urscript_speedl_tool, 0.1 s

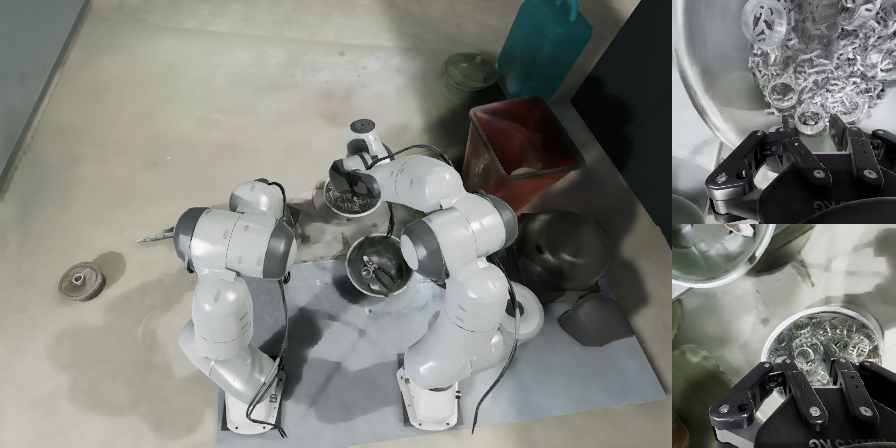R 85 1063 724, 2 100 1, -93 2 36, 35. L -176 1185 626, 12 99 6, -47 0 88, 50. Camera 1217, 0 87 50, 100 0 0

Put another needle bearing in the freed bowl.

speedl(in_tool([0.109, -0.112, 0.049, 0.09, 0.06, 0.12]), a=5) # right
rq_move(255) # right
speedl(in_tool([0.008, 0.006, 0.026, 0.01, -0.03, 0.00]), a=5) # left
rq_move(111) # left
